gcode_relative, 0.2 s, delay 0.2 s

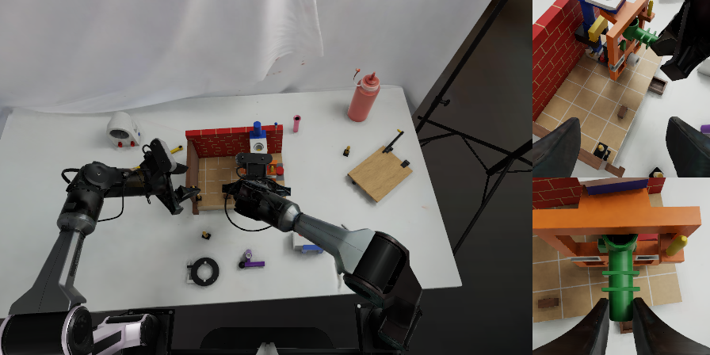R 337 9 155, 50 -3 -86, -8 -100 -1, 17. L 318 172 241, 33 -61 -72, -88 -48 1, 61. Camera -7 -10 940, 42 0 -91, -3 -100 -1

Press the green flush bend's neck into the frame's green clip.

T1 G91 G1 X6.7 Y-0.8 Z-0.2 A0.0 B0.0 C0.0 S0.0
T2 G91 G1 X0.0 Y0.0 Z0.0 A0.0 B0.0 C0.0 S61.6
